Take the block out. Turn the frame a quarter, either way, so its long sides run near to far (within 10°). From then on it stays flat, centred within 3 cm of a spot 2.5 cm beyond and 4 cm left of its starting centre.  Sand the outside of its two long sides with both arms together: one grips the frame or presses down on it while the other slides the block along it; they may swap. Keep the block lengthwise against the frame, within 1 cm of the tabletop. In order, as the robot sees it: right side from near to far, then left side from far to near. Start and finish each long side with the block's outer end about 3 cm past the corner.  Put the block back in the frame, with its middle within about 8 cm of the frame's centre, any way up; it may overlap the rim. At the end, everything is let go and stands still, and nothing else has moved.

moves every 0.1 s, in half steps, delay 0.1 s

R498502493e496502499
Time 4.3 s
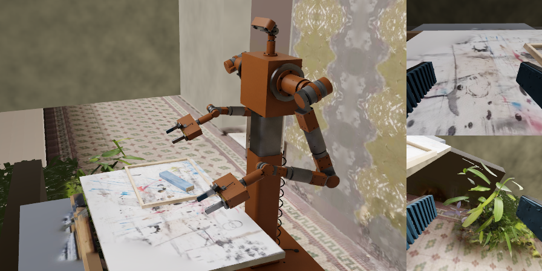C520 R453701783413537469457469585088e582681851 L501700590413536468465500594088e638694638

R491504471494496498500e481514489 L495496509
R489510443488492491500e464524482 L495496509
R486514416485488488500e445532475 L496498505
R485512390483484487500e429538467 L496498505
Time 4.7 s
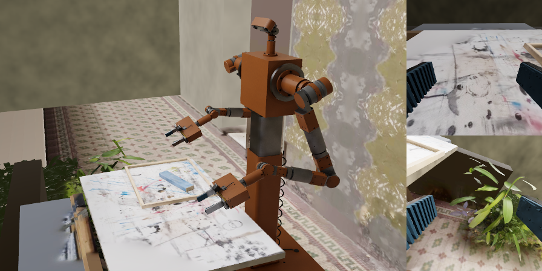C520 R453704775416540463451475584088e577684849 L501700590413537468465500594088e638694638

R485510367484478486500e411542458 L496498505
R491506347485472484500e394540452 L496498505
R498498337487468482500e382534450 L496498505
R508492330492464482500e367526444
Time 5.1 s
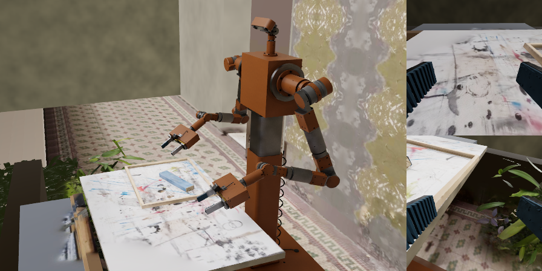C520 R452709746431547445435491575088e558691841 L501700590413537468465500594088e638694638

R517486334495460485500e361514442
R525484341501456485500e352502439
R529482359507454488500e350486438
R530480379512454492500e350472438
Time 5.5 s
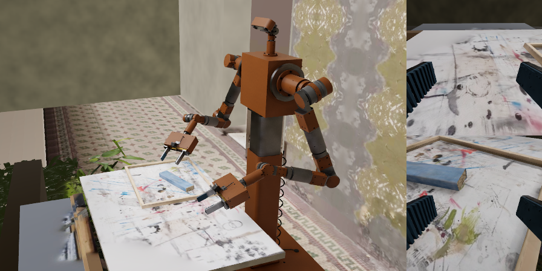C520 R459709713458555428414503551088e529693830 L501700590413537468465500594088e638694638

R527484403520456492500e350456438
R518484428523460496500e358442441
R507484452526464499500e366432446
R497486473530468500500e377422452
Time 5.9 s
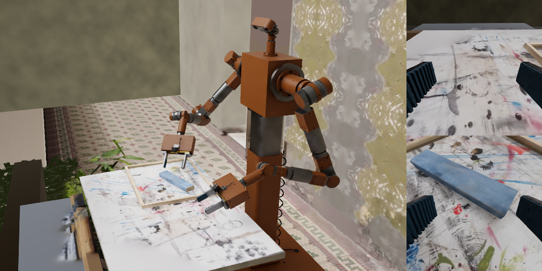C520 R466709695487569429403504522088e499684818 L501700590413537468465500594088e638694638

R489482490527472502500e392418458
R478478502526476503500e405416463
R472476511525482503500e423422467
R469476514522488504500e436428472
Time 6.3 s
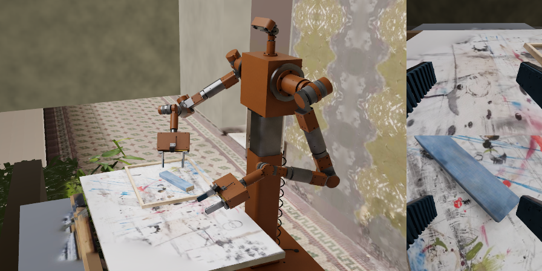C520 R464707695500584445400502503088e478668810 L501700590413537468465500594088e638694638

R472478513518492504500e451440477
R478480509514494503500e464452482
R487484501506496500500e481472489
R494488498e493488495
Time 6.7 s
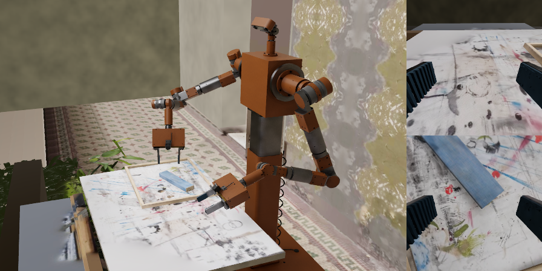C520 R459704699502590457400500497088e468658806 L501700590413537468465500594088e638694638

R498492495
R498494493
R498492495
R500492496
R498494493
R498494493
R500492494
R500492494
R498494493
R498494495
R500492496
R500492494
R498494493
R502498484505484504486
R505504474511468506486
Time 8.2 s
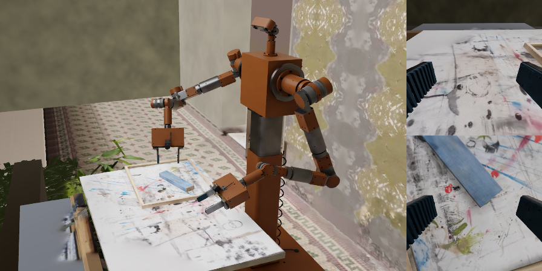C520 R459705699503591458400500494085e468656804 L501700590413537468465500594088e638694638

R503504469511464506494e506496432
R503502469512464507500e513502426
R507500464511466504500
R506504466511466504500
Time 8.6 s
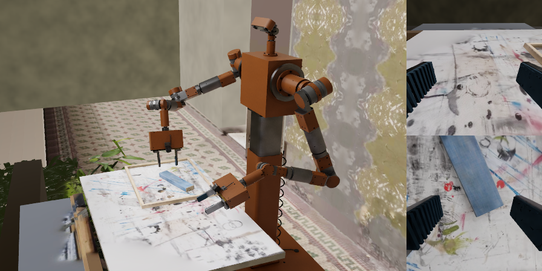C520 R460707694508595469405498467075e468654792 L501700590413537468465500594088e638694638

R505502468511464506500
R503500469511464506500e521492427
R505504470512464507500e529496421
R506502466511466504500
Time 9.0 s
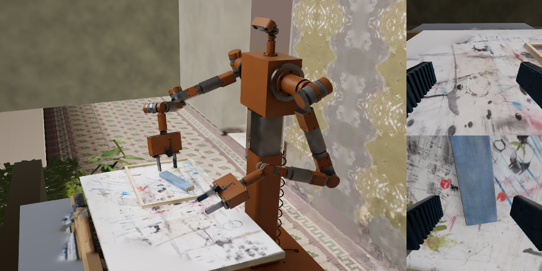C520 R459709690510598482418498443075e469650778 L501700590413537468465500594088e638694638

R504512478506480502500
R500516487
R503518492e526530486
R500514494e531532486
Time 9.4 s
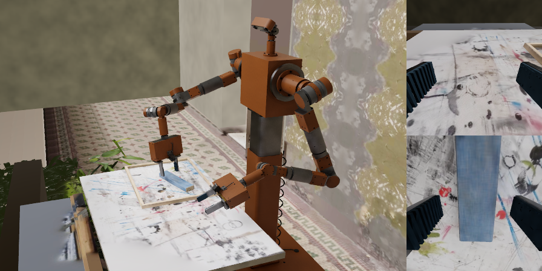C520 R461712686511599488426500433075e472650770 L501700590413537468465500594088e638694638

R507508492
R503504492
R498498493499500502460
R500494494499500502460e510506491
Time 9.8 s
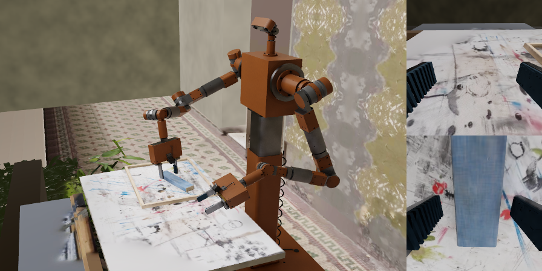C520 R461715687511599488425501433070e476654769 L501700590413537468465500594088e638694638

R500494494498500499460e509506493
R503494492498500499460
R500494494498500499460
R498494493498498499460
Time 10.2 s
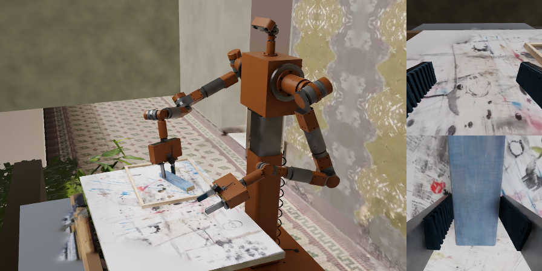C520 R460715687511599488425500434047e477655769 L501700590413537468465500594088e638694638

R498494493497498501460
R500482494
R500470494
R498466493
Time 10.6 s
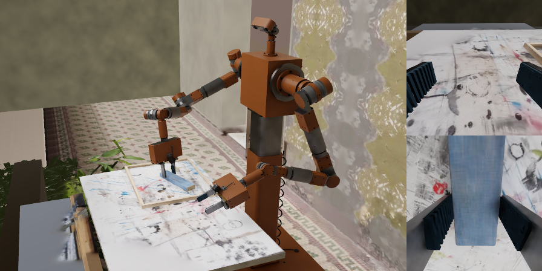C520 R461715687511599488426501433047e477655769 L501700590413537468465500594088e638694638

R498466493e507496486
R498464493e510500485
R503466491
R501478492
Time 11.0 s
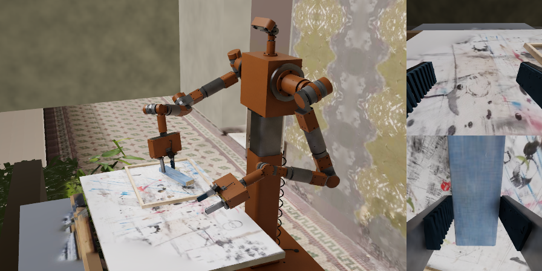C520 R460708687511599488425500434047e477654767 L501700590413537468465500594088e638694638

R498490493
R500494494e505502491
R500494494e507502492
R501494492
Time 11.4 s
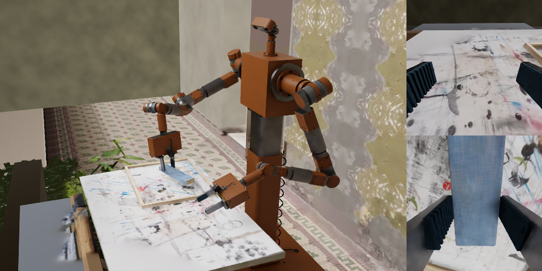C520 R460707687511599488425500434047e477654767 L501700590413537468465500594088e638694638

R500494494
R500494494
R500494494
R500494494
R500494494
R499498497
hold
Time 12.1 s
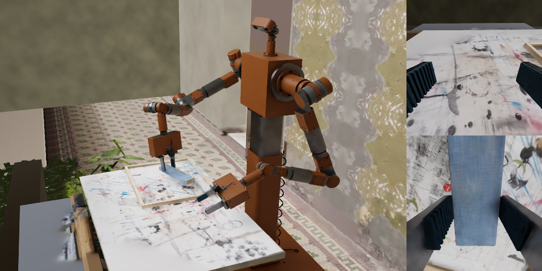C520 R460706687511599488425500433047e478654766 L501700590413537468465500594088e638694638

hold
R502498501500502500490e501500498
R505498504501506498490e503506503
R508502512501512498490e505512508
R512504519503520499490e509522516
R512504526503526499490e511528521
